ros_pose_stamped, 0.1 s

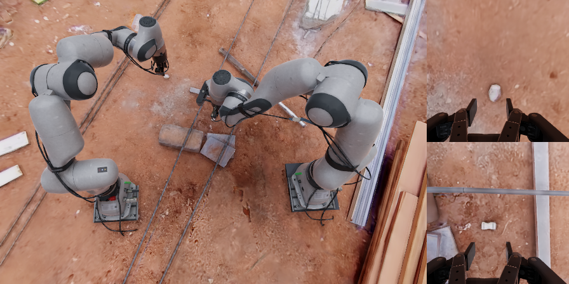R 355 -38 84, 5 3 -100, 91 -42 3, 52. L 617 241 78, -1 0 -100, 97 -24 -1, 50. Camera -167 15 1263, 29 -2 -96, -5 -100 0
right_pose: {position: {x: 0.3554, y: -0.0376, z: 0.0839}, orientation: {x: 0.842, y: 0.538, z: 0.027, w: 0.000}}
right_gripper: {position: 0.0519}
left_pose: {position: {x: 0.6169, y: 0.2407, z: 0.0781}, orientation: {x: -0.786, y: -0.618, z: 0.002, w: 0.002}}
left_gripper: {position: 0.0496}

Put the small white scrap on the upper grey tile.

right_pose: {position: {x: 0.3563, y: -0.0302, z: 0.0730}, orientation: {x: 0.842, y: 0.539, z: 0.026, w: 0.002}}
right_gripper: {position: 0.0522}
left_pose: {position: {x: 0.6171, y: 0.2406, z: 0.0778}, orientation: {x: -0.786, y: -0.618, z: 0.002, w: 0.002}}
left_gripper: {position: 0.0502}
